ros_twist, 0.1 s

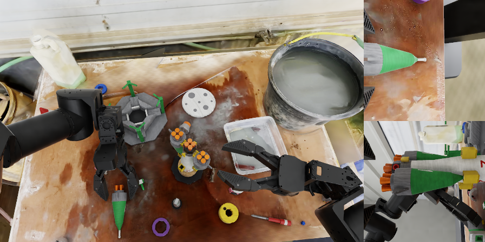R 307 -113 224, 32 95 1, -95 32 1, 57. L 278 174 23, -65 0 -76, 0 100 0, 68. Camera 155 -5 761, 44 -3 -90, -7 -100 0

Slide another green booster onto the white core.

right_twist: {linear: {x: 0.000, y: 0.000, z: 0.000}, angular: {x: 0.00, y: 0.00, z: 0.00}}
right_gripper: {position: 0.058}
left_twist: {linear: {x: 0.010, y: 0.002, z: 0.002}, angular: {x: 0.03, y: -0.02, z: 0.00}}
left_gripper: {position: 0.027}
